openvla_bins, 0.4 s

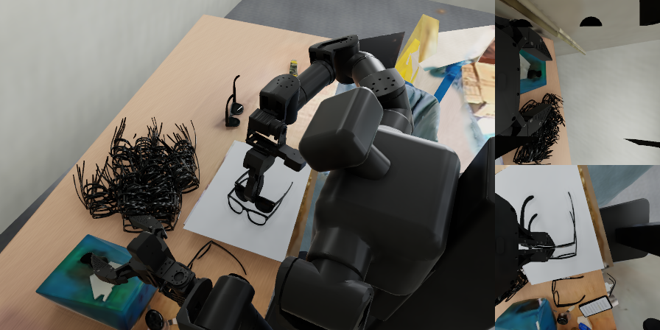R 13 95 1086, -14 77 63, -57 45 -68, 7. L -316 164 834, -82 -24 52, 54 -63 56, 108. Camera 1008, 1 -64 -77

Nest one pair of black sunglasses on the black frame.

127 128 128 128 128 128 50 128 128 128 128 128 128 255
